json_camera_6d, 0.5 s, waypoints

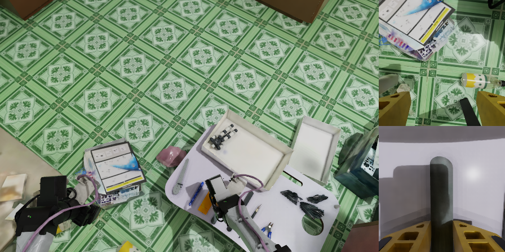R 147 277 1028, 20 10 97, 84 50 -22, 19. L -332 255 872, 16 13 98, 88 44 -20, 60. Camera 1321, 0 -42 -91
{"right": {"position": [0.147, 0.277, 1.028], "rotation": [0.508, -0.861, -0.014, 0.838, 0.498, -0.225], "gripper": 0.019}, "left": {"position": [-0.332, 0.255, 0.872], "rotation": [0.456, -0.889, 0.042, 0.876, 0.440, -0.199], "gripper": 0.060}}

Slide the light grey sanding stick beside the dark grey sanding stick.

{"right": {"position": [0.156, 0.273, 1.028], "rotation": [0.518, -0.855, -0.038, 0.825, 0.511, -0.242], "gripper": 0.017}, "left": {"position": [-0.332, 0.255, 0.872], "rotation": [0.456, -0.889, 0.041, 0.876, 0.440, -0.199], "gripper": 0.060}}
